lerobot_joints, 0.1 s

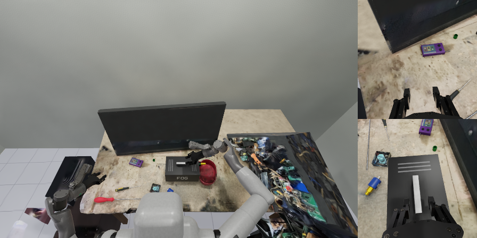R joints 76 53 -74 -83 43 21 69, 465 -114 181, 2 77 -64, 100 -2 1, 34. L joints 24 42 -57 -119 -15 59 -70, 365 429 184, 75 -33 -57, -39 -92 2, 41. Camera -82 -40 1149, 70 -2 -72, -2 -100 1
{"right_j1.pos": 76.2, "right_j2.pos": 52.8, "right_j3.pos": -73.9, "right_j4.pos": -82.8, "right_j5.pos": 43.4, "right_j6.pos": 21.0, "right_j7.pos": 68.8, "right_grip.pos": 47, "left_j1.pos": 23.6, "left_j2.pos": 42.0, "left_j3.pos": -56.8, "left_j4.pos": -119.0, "left_j5.pos": -14.8, "left_j6.pos": 59.2, "left_j7.pos": -70.0, "left_grip.pos": 57}

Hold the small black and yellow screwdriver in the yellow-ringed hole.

{"right_j1.pos": 76.2, "right_j2.pos": 52.8, "right_j3.pos": -73.9, "right_j4.pos": -82.8, "right_j5.pos": 43.4, "right_j6.pos": 21.0, "right_j7.pos": 68.8, "right_grip.pos": 47, "left_j1.pos": 23.6, "left_j2.pos": 42.0, "left_j3.pos": -56.8, "left_j4.pos": -119.0, "left_j5.pos": -14.8, "left_j6.pos": 59.2, "left_j7.pos": -70.0, "left_grip.pos": 36}
